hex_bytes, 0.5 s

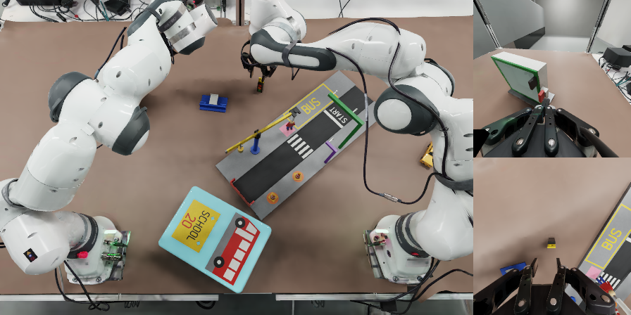R 74 921 668, -2 100 -7, 93 -1 -38, 43. L -368 881 697, -82 56 -10, -12 0 99, 0. Camera 1045, -1 94 34, 100 1 0

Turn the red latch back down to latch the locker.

8008008008008008007FA8028028068088057F8FFF
